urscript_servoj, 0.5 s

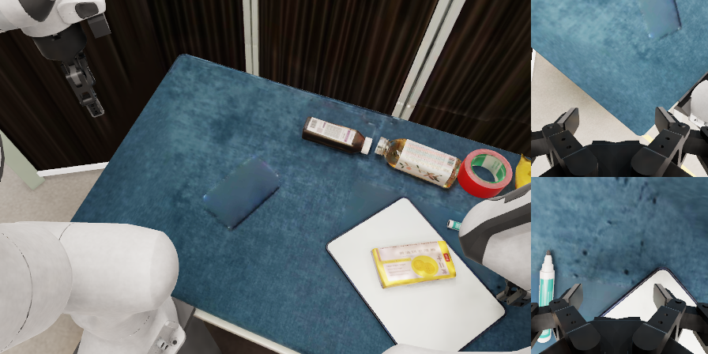R joints -4 5 -16 -166 -3 171 18, 324 -370 42, 0 -3 -100, -98 -19 1, 80. L joints 19 -24 16 -148 2 116 33, 301 445 253, -9 -15 -98, -71 -69 17, 85. Camera -74 -31 874, 46 17 -87, 35 -94 0
servoj([-0.0674, 0.0794, -0.2745, -2.8899, -0.0575, 2.9795, 0.3085]) # right
rq_move(15) # right
servoj([0.3328, -0.4129, 0.2763, -2.5900, 0.0349, 2.0235, 0.5696]) # left
rq_move(0) # left

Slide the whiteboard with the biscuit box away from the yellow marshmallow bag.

servoj([-0.1121, 0.0564, -0.3386, -2.9686, -0.1443, 3.0475, 0.2368]) # right
rq_move(0) # right
servoj([0.3750, -0.2939, 0.3243, -2.5201, 0.0264, 2.0256, 0.5325]) # left
